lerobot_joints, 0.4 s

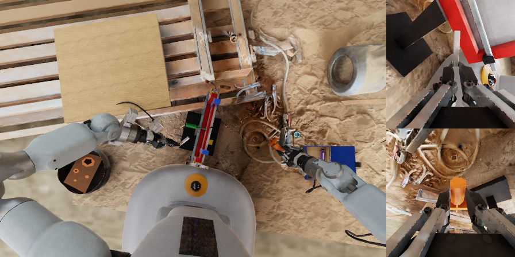R joints 27 7 -111 106 -126 10 9, 303 -340 221, 29 33 -90, -74 67 1, 22. L joints 12 -23 67 -97 -82 20 38, 261 102 277, -10 -84 -53, -53 -41 74, 9. Camera 258 37 1233, 8 1 -100, 13 -99 0
{"right_j1.pos": 27.4, "right_j2.pos": 6.5, "right_j3.pos": -111.4, "right_j4.pos": 105.9, "right_j5.pos": -125.8, "right_j6.pos": 10.0, "right_j7.pos": 8.6, "right_grip.pos": 24, "left_j1.pos": 12.0, "left_j2.pos": -23.3, "left_j3.pos": 66.9, "left_j4.pos": -97.2, "left_j5.pos": -81.6, "left_j6.pos": 20.0, "left_j7.pos": 37.8, "left_grip.pos": 10}

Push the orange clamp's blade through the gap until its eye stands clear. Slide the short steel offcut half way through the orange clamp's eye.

{"right_j1.pos": 27.0, "right_j2.pos": 7.0, "right_j3.pos": -105.2, "right_j4.pos": 111.8, "right_j5.pos": -129.7, "right_j6.pos": 16.3, "right_j7.pos": 11.7, "right_grip.pos": 0, "left_j1.pos": 14.0, "left_j2.pos": -22.0, "left_j3.pos": 66.2, "left_j4.pos": -97.1, "left_j5.pos": -90.4, "left_j6.pos": 20.7, "left_j7.pos": 40.3, "left_grip.pos": 0}
